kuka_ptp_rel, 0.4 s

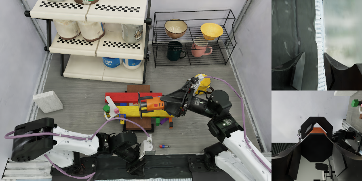R joints 22 37 27 9 -42 89, 166 -82 295, 42 91 -1, -1 -1 -100, 58. L joints -79 76 23 13 27 -11, -28 -3 48, -32 -75 -58, -89 4 45, 37. Camera -193 21 953, 53 0 -85, -2 -100 -1

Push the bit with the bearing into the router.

R: GRIP(17.5)
L: PTP_REL {A1 0.80, A2 1.05, A3 -0.96, A4 3.96, A5 -0.96, A6 1.86}
L: GRIP(36.3)
